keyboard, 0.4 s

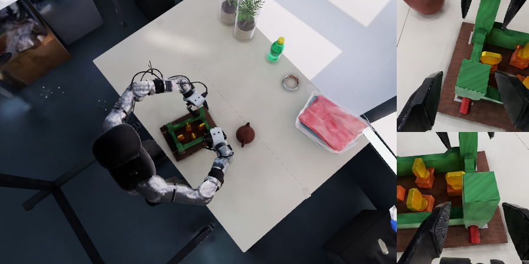R 54 1190 315, -30 57 76, 93 1 37, 57. L 9 1175 405, 53 63 -57, -73 1 -68, 58. Camera 1257, -1 97 26, 100 1 0

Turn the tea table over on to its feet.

R> d1 x42 L> d1 f1 x42
